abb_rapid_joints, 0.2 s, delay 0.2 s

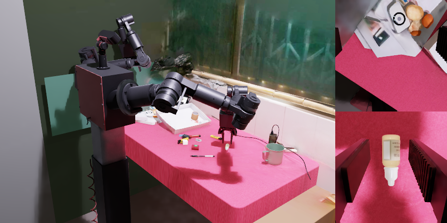R joints -54 41 68 -95 67 82 8, 570 -271 49, 25 19 -95, 61 -79 0, 40. L joints -21 100 -131 -109 111 142 40, 377 467 358, 30 3 -95, 62 -76 17, 86. Camera -724 -1443 861, 55 76 -34, 81 -59 0
T_ROB_R: MoveAbsJ [-54.0,41.2,68.2,-94.8,67.0,81.5,8.2], vmax, fine, tool0;
T_ROB_R: g_MoveTo 39.8;
T_ROB_L: MoveAbsJ [-20.6,100.3,-131.0,-108.7,111.4,141.6,40.2], vmax, fine, tool0;
T_ROB_L: g_MoveTo 85.6;

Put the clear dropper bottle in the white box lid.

T_ROB_R: MoveAbsJ [-55.4,42.6,67.4,-93.7,65.3,79.4,7.9], vmax, fine, tool0;
T_ROB_R: g_MoveTo 39.0;
T_ROB_L: MoveAbsJ [-20.6,99.8,-131.2,-108.7,111.3,141.4,40.7], vmax, fine, tool0;
